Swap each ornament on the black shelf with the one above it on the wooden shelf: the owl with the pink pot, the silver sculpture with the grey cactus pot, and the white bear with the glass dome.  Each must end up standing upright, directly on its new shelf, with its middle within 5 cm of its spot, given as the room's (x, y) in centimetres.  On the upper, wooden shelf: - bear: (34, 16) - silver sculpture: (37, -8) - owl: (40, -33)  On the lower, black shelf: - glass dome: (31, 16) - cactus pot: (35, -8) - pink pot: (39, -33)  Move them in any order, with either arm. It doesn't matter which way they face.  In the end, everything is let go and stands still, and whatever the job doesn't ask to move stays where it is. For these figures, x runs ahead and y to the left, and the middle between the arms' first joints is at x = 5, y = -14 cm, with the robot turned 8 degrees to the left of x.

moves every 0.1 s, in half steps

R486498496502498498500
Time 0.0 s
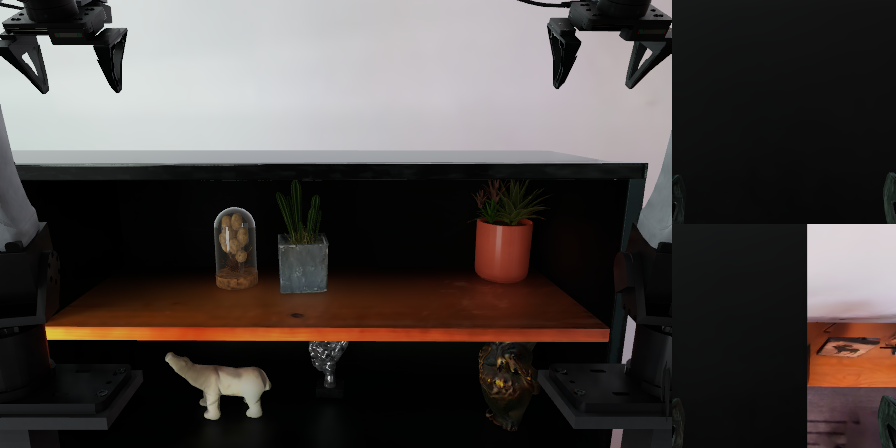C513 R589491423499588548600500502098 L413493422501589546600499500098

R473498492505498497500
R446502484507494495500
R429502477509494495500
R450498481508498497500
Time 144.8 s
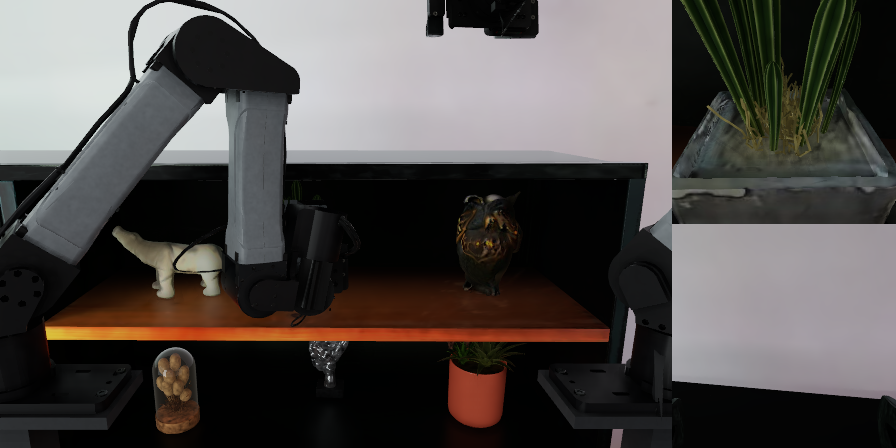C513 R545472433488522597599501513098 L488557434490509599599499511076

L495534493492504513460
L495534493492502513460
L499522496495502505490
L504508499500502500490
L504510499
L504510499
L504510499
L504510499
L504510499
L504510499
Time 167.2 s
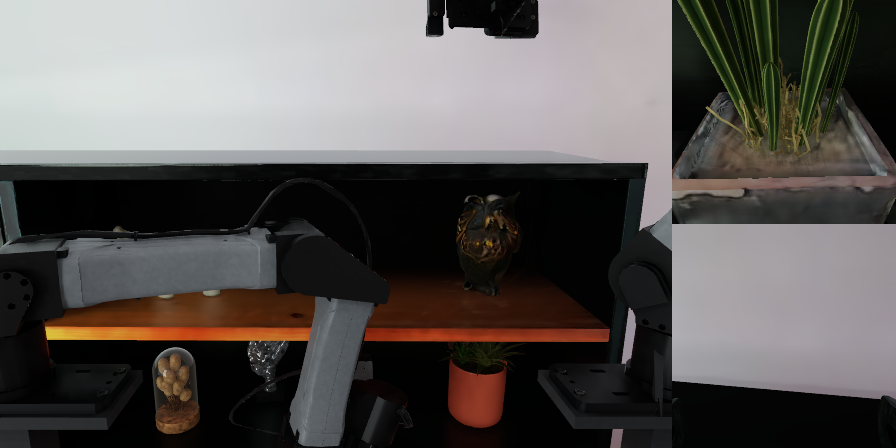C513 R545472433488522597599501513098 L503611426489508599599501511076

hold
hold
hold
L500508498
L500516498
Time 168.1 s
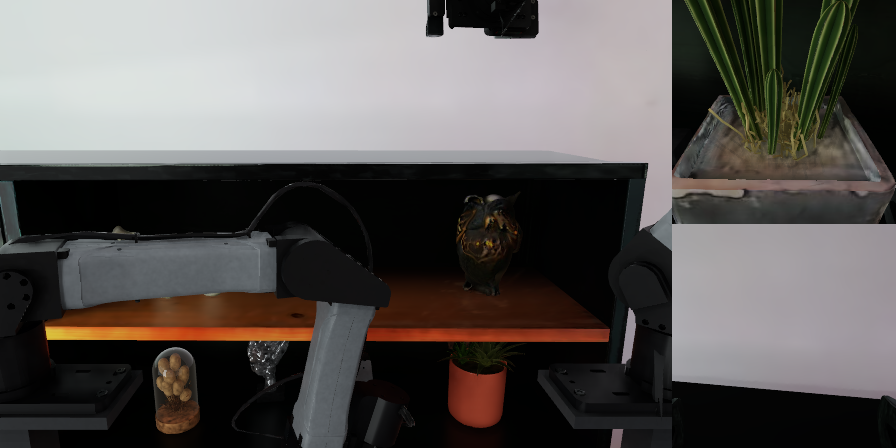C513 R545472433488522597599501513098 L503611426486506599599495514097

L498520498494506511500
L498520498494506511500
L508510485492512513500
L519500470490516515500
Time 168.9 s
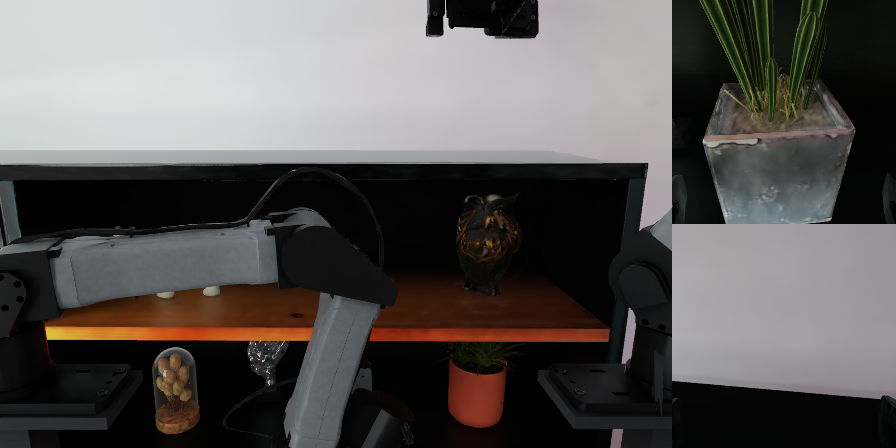C513 R545472433488522597599501513098 L504609415497510599600498504097

L512494433479532507500
L513482427479534507500
L513482439481528507500
L515462438483526508500
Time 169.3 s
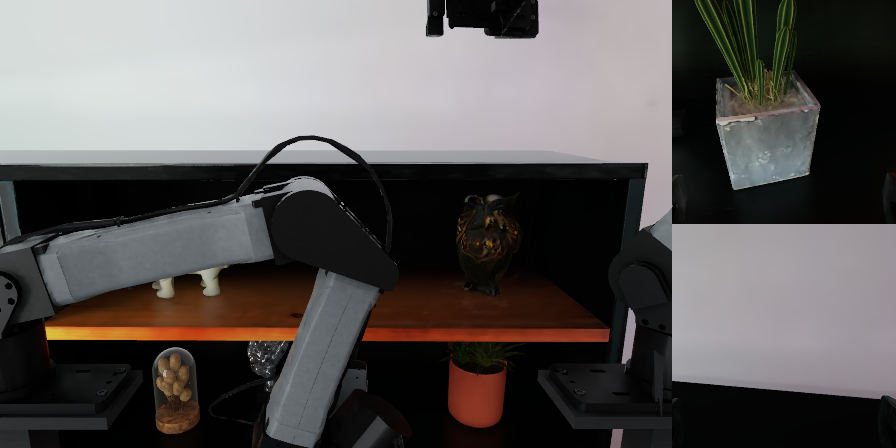C513 R545472433488522597599501513098 L505604404510516598599497490097

L512444433482526510500
L505422428484526512500
L503414426486526512500
L498412435488524514500
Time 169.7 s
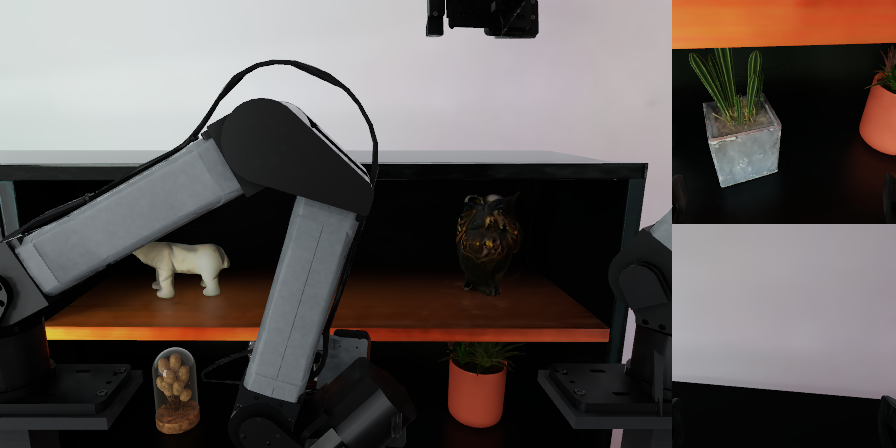C513 R545472433488522597599501513098 L507588392523519595597494478097

L488412444491522519500
L480410459494518525500
L478406468496518530500
L474404482499514534500
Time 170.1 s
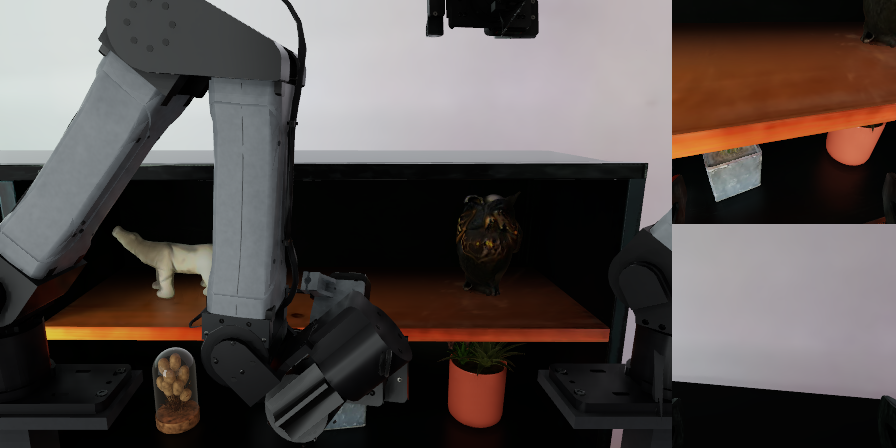C513 R545472433488522597599501513098 L507568385531520593595492470097

L469404489501514536500
L467406493504514541500
L462408494506514543500
L464402497508516544500
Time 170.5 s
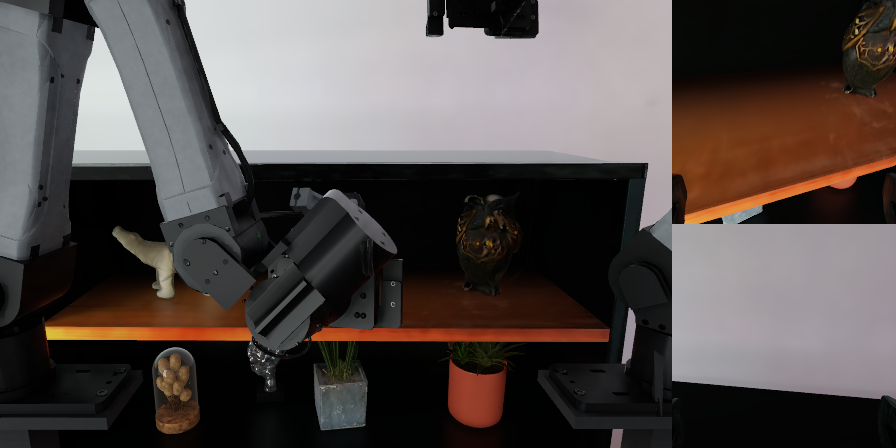C513 R545472433488522597599501513098 L506549384534519592594494467097

L464394497508516544500
L458394498510514544500
L456396498512514544500
L452398513512508542500
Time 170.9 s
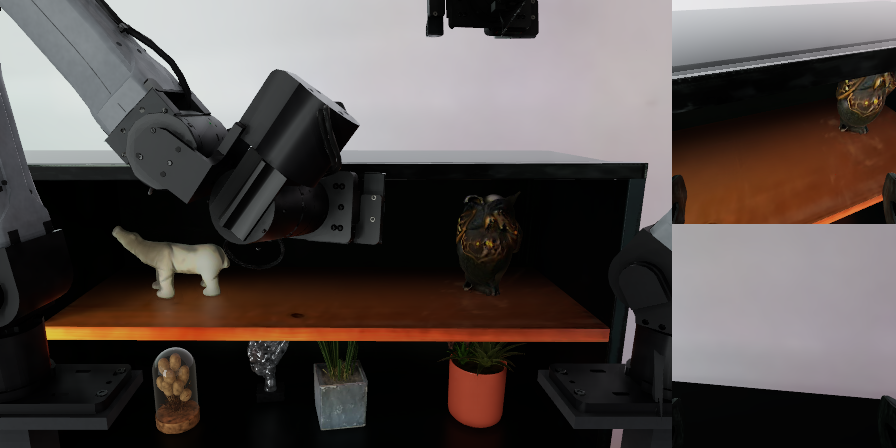C513 R545472433488522597599501513098 L501523384537516592593499463097

L445400528510502540500
L440414552506496539500
L437428568502492539500
L434446577497492536500
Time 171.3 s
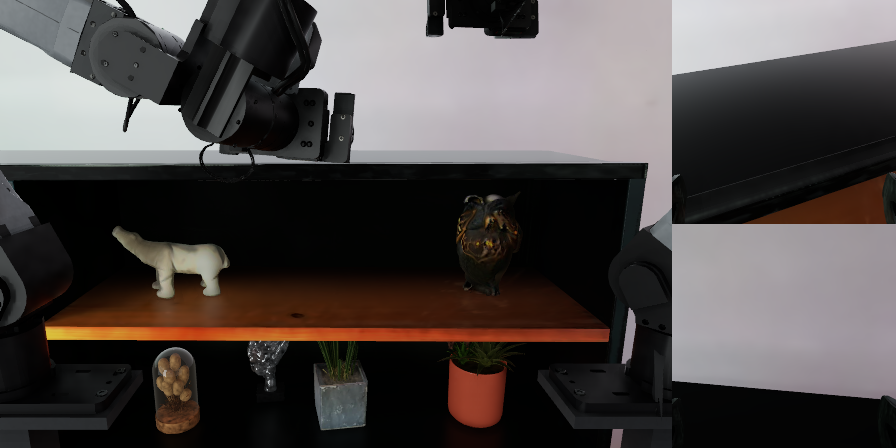C513 R545472433488522597599501513098 L491505393529514595595505470097

L438456576491496533500
L440460576488498527500
L443460572485500522500
L445460569483504518500
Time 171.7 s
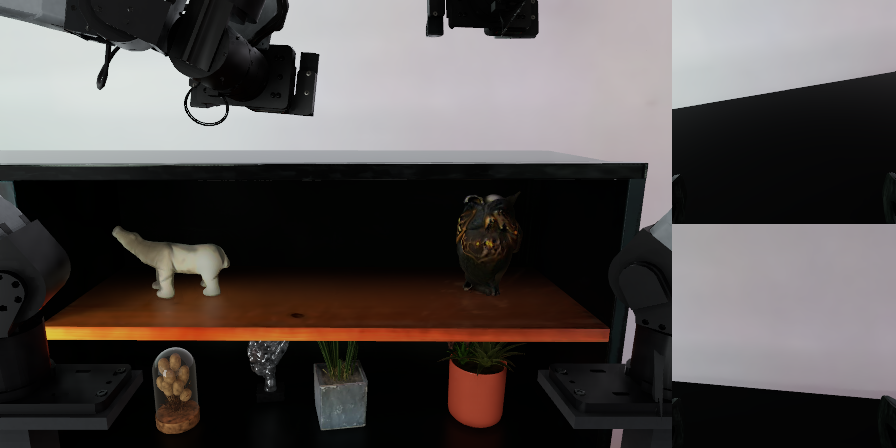C513 R545472433488522597599501513098 L479494408517518597598507481097

L446460567484506514500
L446462563484508510500
L447464561483508506500
L459476559483512508500
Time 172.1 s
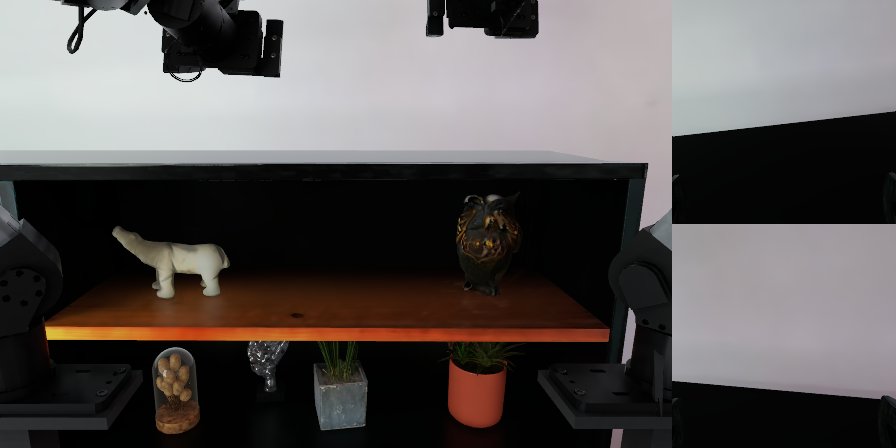C513 R545472433488522597599501513098 L468485419510520597599504489097

L469486556481514507500
L492506539480518509500
L498508530483518508500
L497504520485518504500
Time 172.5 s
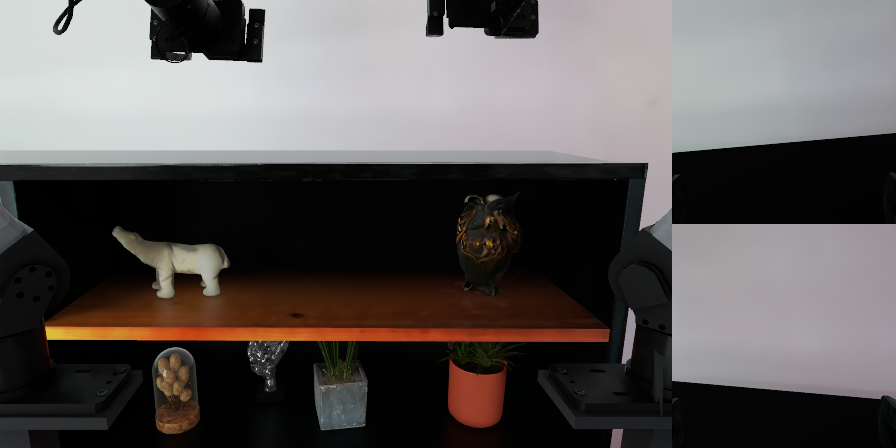C513 R545472433488522597599501513098 L461481430507525597600503492097

L494496515488516502500
L495482509494514497500
L499476504499514496500
L504474499503512494500
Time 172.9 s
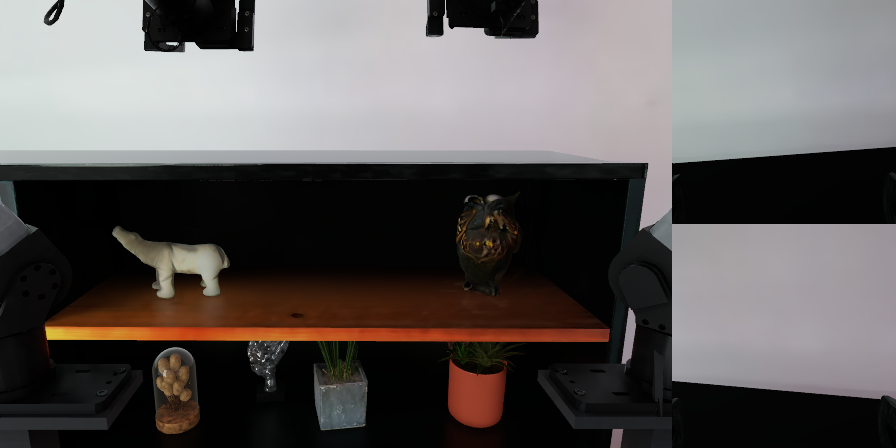C513 R545472433488522597599501513098 L457477433508525597600500492097

L507468497507512495500
L509474495505512497500
L509480493502512498500
L507486493502510498500
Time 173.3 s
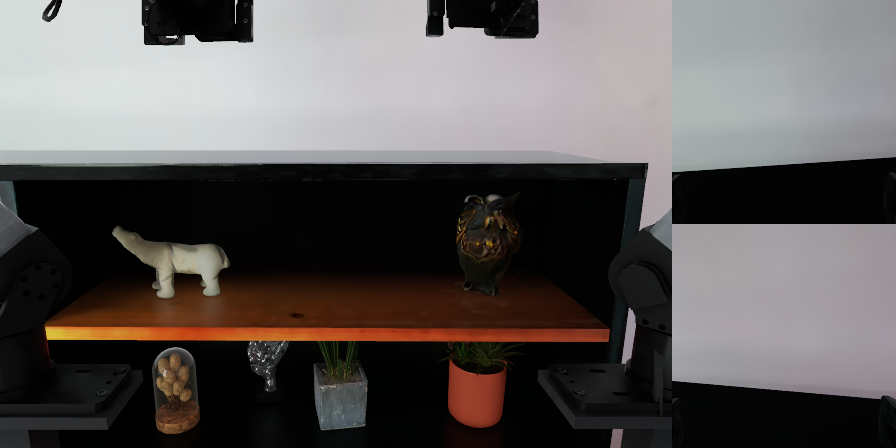C513 R545472433488522597599501513098 L458474433509522597600498491097

L507490493500510500500
L507494493500510500500
L507496493498510502500
L507496493498510502500
L507496491498510502500
L507496493498510502500
L507496493498510502500
L507496493498510502500
L507496493498510502500
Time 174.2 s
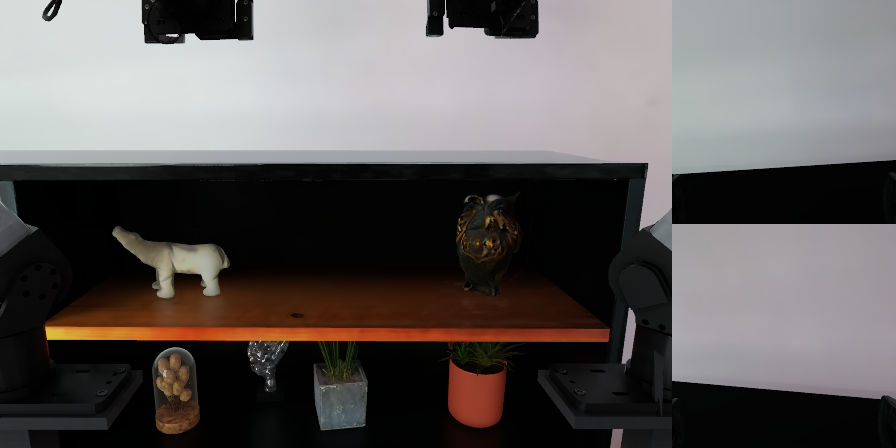C513 R545472433488522597599501513098 L458474433509521597600497491097

L507496493498510502500
L505498493498508502500
L503502492498506502500
L501504494
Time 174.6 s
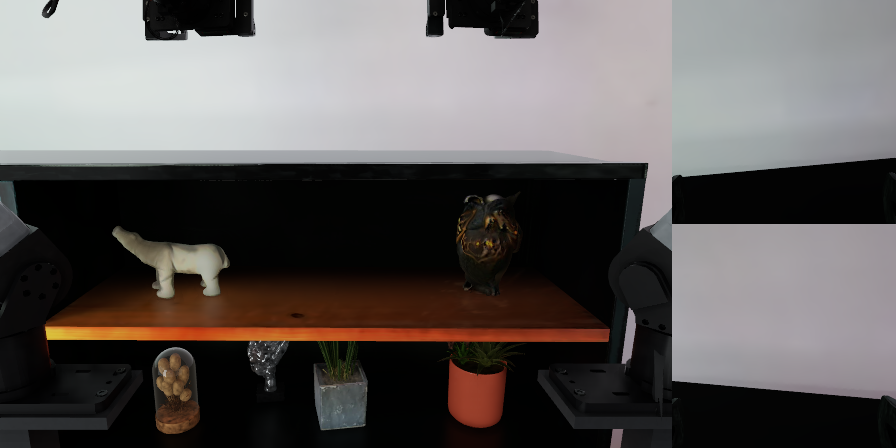C513 R545472433488522597599501513098 L459473433513521597599497488097

L501504496
L500506498
L498506498
L498506498
L498506498
L498506498
L498504498
L498504498
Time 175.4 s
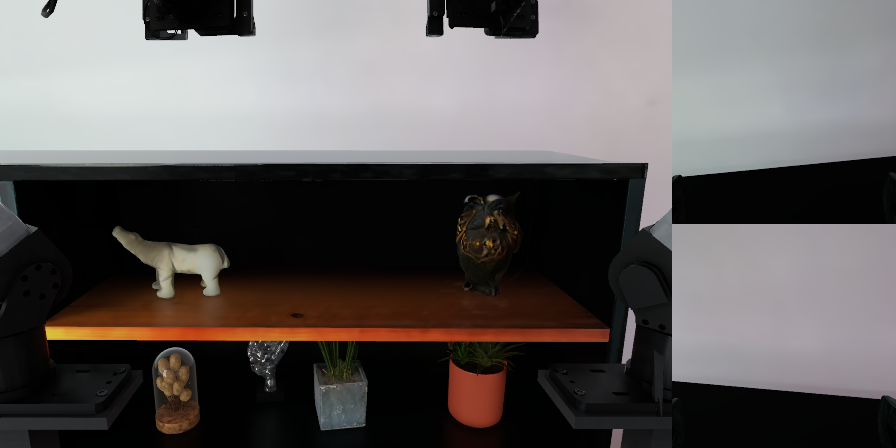C513 R545472433488522597599501513098 L459473432513522597599497487097

L498504498
hold
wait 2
R487510494501500496500
R473522488501498490500
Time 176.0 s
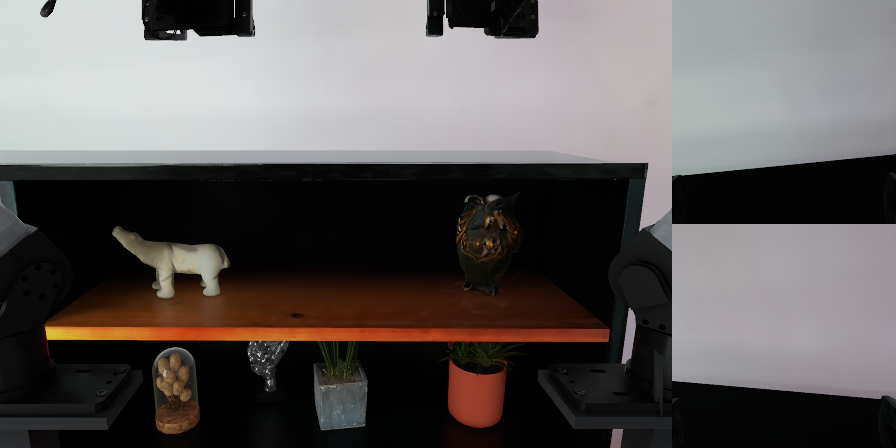C513 R544473432487522597599500513098 L459473432513522597599498487097

R457536473503496482500
R449544462504496476500
R468530471505500481500
R474526472507502483500
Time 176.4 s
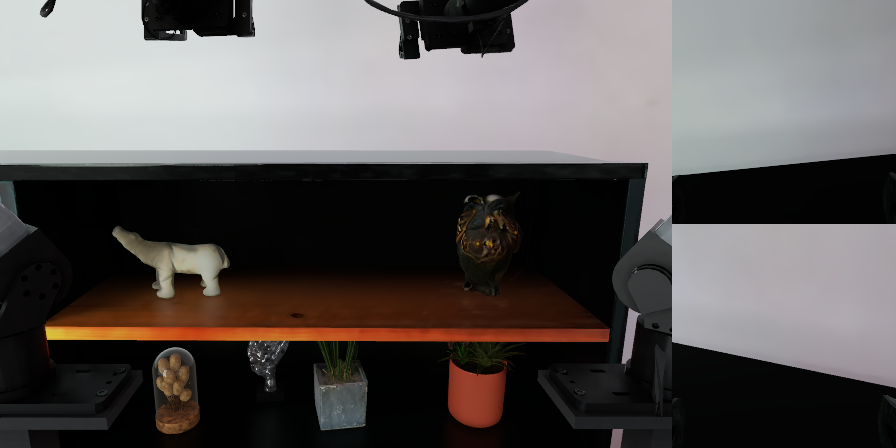C513 R534479426483524596598491520098 L458473432513522597599498487097

R472530474509504483500
R462540468507502483500
R455546463506500485500
R457546465506502489500
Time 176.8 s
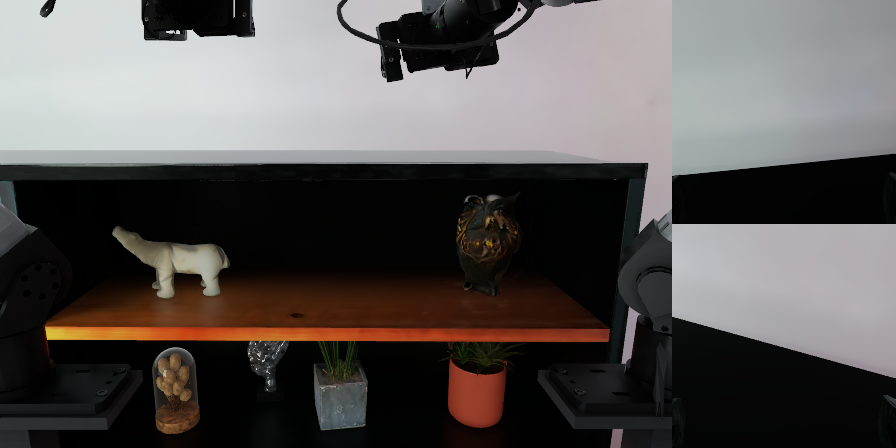C513 R527486420481523595596482523098 L458473432513522597599498487097

R459544466505504493500
R459542462507504497500
R460542456508504501500
R468536459507504505500
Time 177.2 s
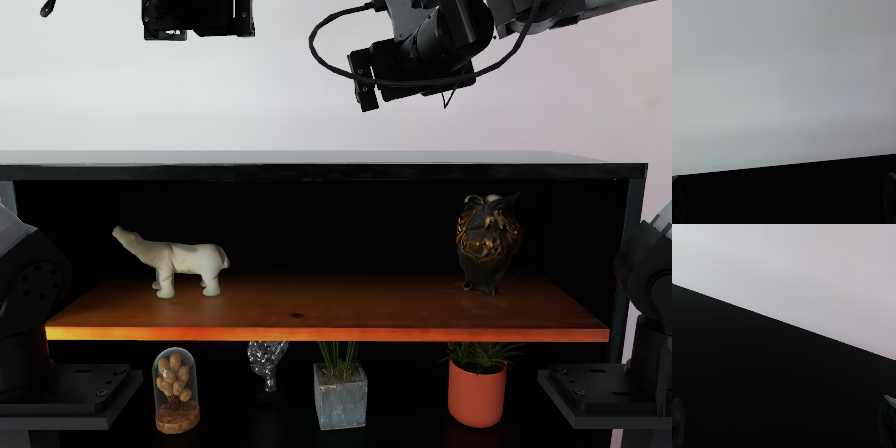C513 R518493413478522595594477527098 L458473432513522597599498487097

R468536457507504507500
R466534455509504509500
R468534457507504509500
R468538457507504507500
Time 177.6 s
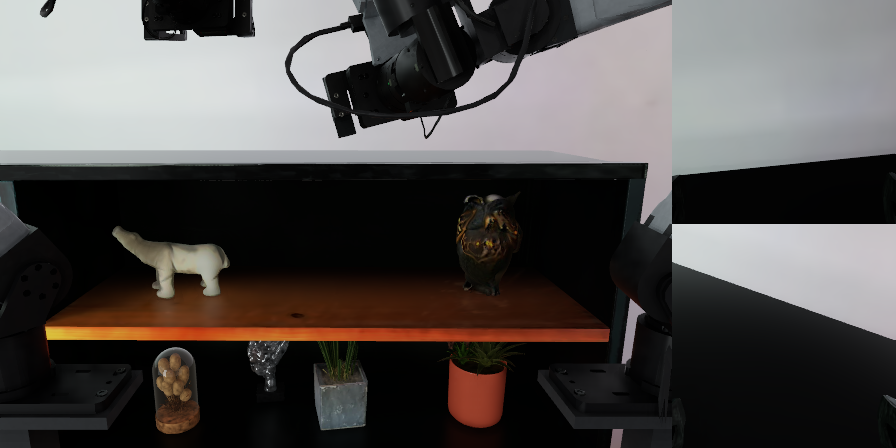C513 R510499404474519595593478530098 L458473432513522597599498487097

R468538455507504509500
R474536456507502509500
R473540453507502507500
R473540451507502509500
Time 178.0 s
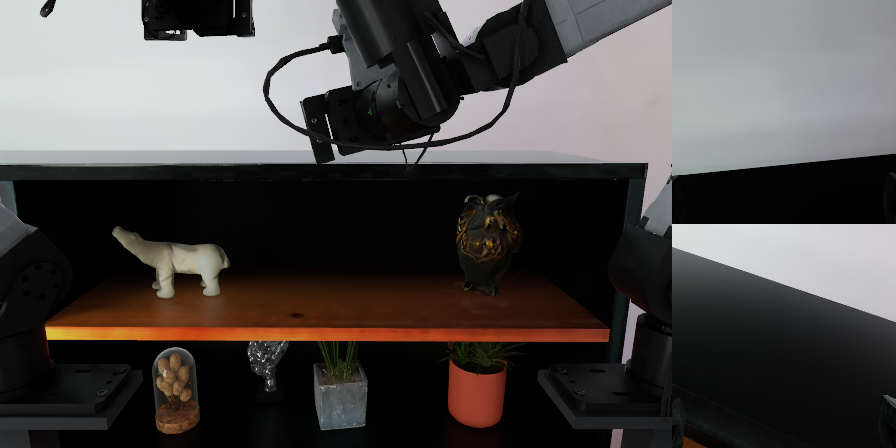C513 R504505396471516594592478532098 L458473432513522597599498487097

R474538456507500509500
R474546458505500507500
R474550460505500509500
R473548462505500509500
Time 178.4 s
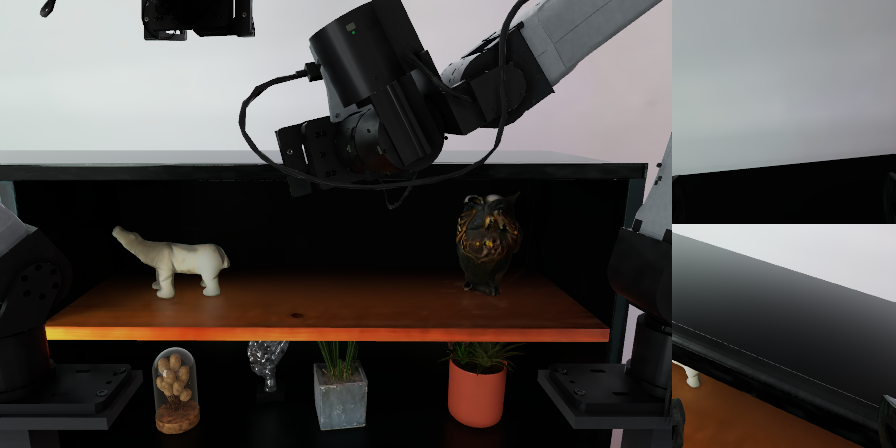C513 R497513389467514593591479536098 L458473432513522597599498487097

R476562470503500507500
R477568480501502508500
R476572486499504508500
R477578491497504510500
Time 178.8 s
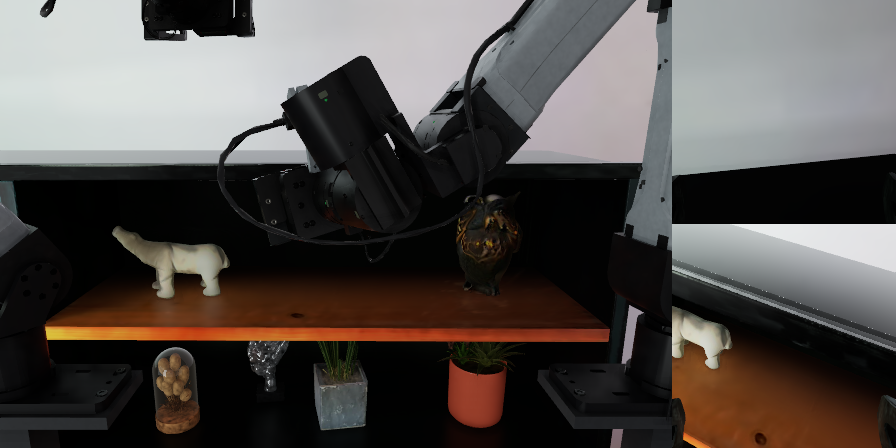C513 R493523385465514593590479537098 L458473432513522597599498487097

R481580495497506510500
R482578499497506510500
R482582501496506512500
R479582505498508514500
